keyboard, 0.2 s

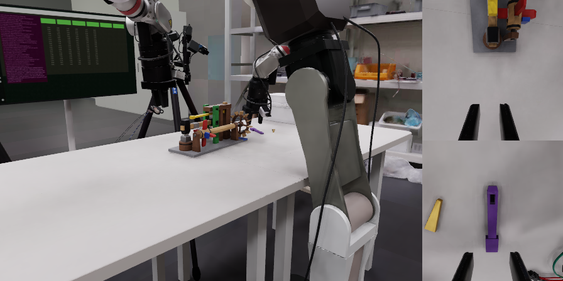R 193 273 1491, -7 98 19, -94 0 -34, 43. L -160 133 1053, 8 99 10, 76 0 -65, 22. Camera 316, 0 24 97, 100 0 0

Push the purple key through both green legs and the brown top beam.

R> r1 x1 L> x1
